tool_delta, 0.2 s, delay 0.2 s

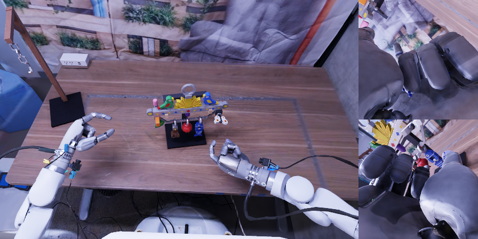R 152 730 420, -15 2 99, 99 6 15, 38, tips -52 -140 241, -48 -186 240, -19 -135 143, 4 -133 146, 21 -137 140. L -235 651 439, 89 32 32, -32 -4 95, 41, tips -83 141 217, -83 191 218, -35 141 113, -14 141 110, 7 145 107. Camera 881, 0 81 58, 100 0 0

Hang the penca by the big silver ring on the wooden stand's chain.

R527540479500500500503t500500500i500500500m500500500r500500500 L482495511494510513507t499498500i499502500r500500500l500500500
